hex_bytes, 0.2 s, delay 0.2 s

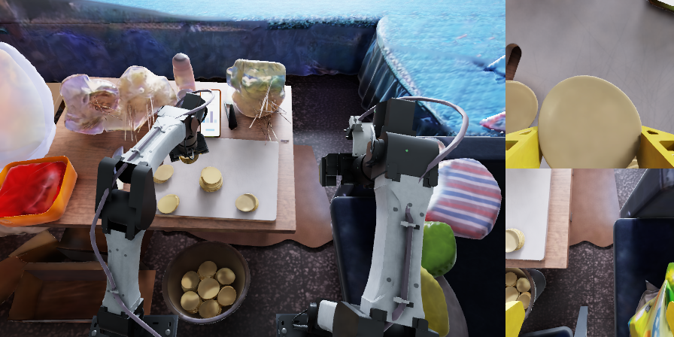R 231 554 361, 1 89 45, 100 -2 1, 94. L -182 777 577, -14 94 31, 93 2 36, 58. Camera 880, 2 83 56, 100 -3 0

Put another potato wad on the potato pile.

8008008008008008000006338C37F47DA7BE8CA7E7
